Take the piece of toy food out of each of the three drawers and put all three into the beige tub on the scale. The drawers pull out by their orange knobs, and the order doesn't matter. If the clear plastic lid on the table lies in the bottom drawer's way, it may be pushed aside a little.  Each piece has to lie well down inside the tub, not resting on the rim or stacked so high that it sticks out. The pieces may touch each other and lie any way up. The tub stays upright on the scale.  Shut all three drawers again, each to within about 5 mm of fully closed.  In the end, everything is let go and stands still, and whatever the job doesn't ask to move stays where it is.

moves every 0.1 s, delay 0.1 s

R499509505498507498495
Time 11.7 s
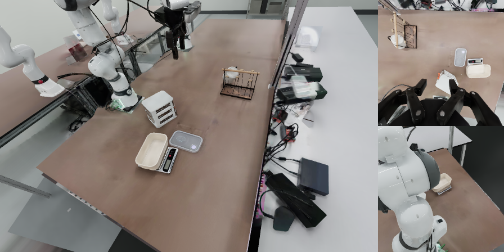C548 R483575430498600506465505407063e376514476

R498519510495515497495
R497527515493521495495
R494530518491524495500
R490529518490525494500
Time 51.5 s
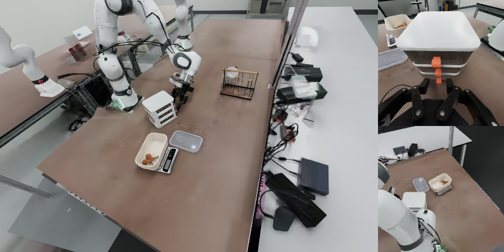C548 R457674451451576458436501577047e413531496

R500509505
R501507503
R501505502
R502502500
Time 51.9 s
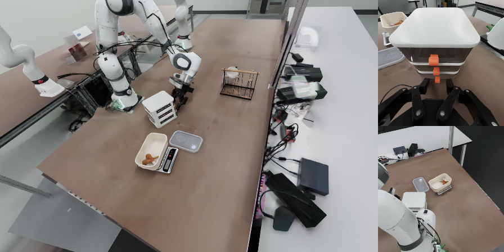C548 R457676452450577461438500578047e414532497

R503500500
R503499500e501502505
R502499500
hold
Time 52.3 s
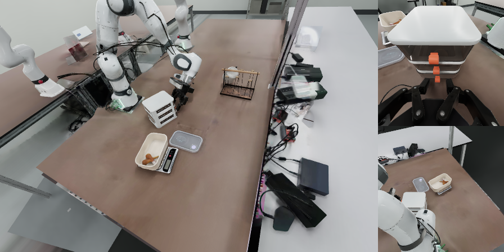C548 R457676452450577461438500578047e414532497

hold
hold
hold
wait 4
R500499500500500500460
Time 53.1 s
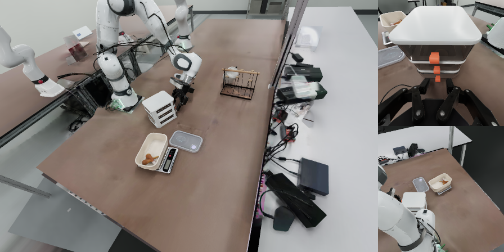C548 R457676452450577461438500578047e414533498

R500499500500500500460
R500499500500500500460
R500499500500500500461
R500500500500500500468
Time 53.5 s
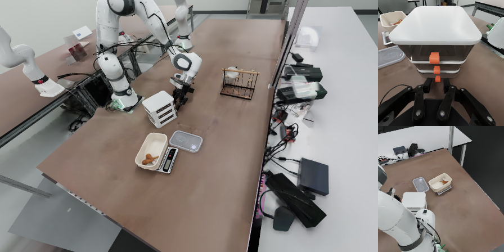C548 R457676452450577460438500578026e414533498

R500500500500500500474
R500500500500500500481
R500500500500500500485
R500500500500500500485
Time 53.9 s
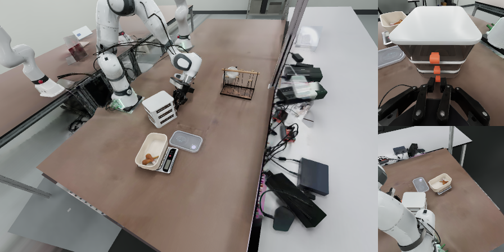C548 R458676452450577460438500578015e415533499

R500500500500500500485
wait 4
R507500506
R514500512
R525500521
R533500527
R530500525
R532500526e515520520
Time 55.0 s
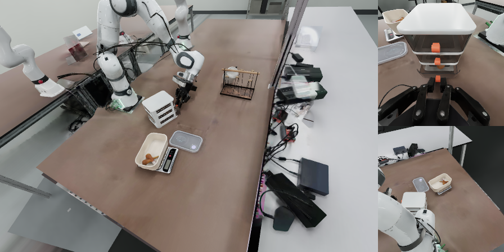C548 R465676458451578461437500578015e417535501

R533500526e516523521
R528500522
R529500522
R530500522
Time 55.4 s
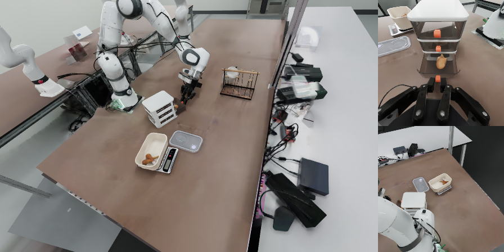C548 R474676466451578461437500578015e420540505

R527500519
R524500517
R518500512e510518512
R513500508e507515511
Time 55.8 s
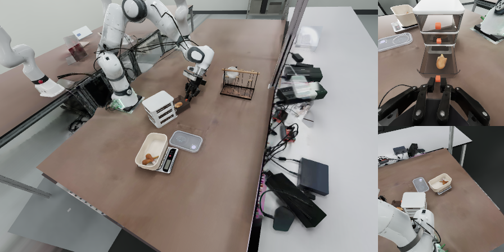C548 R481676471451578461437500578015e423544508

R507500504499501502516
R503500501499501502516
R501500499499501502516
R499499498499501502512
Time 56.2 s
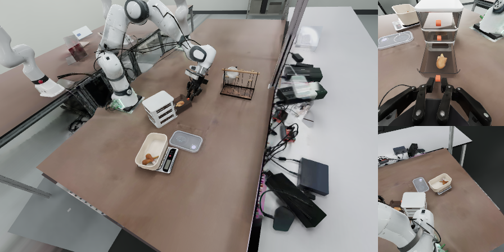C548 R483676473451578461437500578026e424547510

R499499497499501501505
R499499498
hold
hold
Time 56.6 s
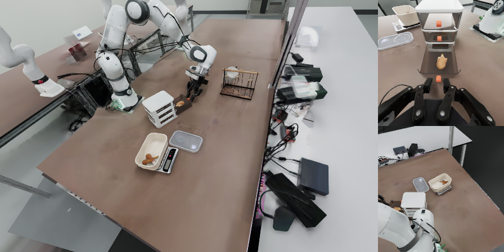C548 R483676472450577461438500578031e424547511

hold
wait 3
R501487501504500496500
R503473502507500491500
R496466498511500486500
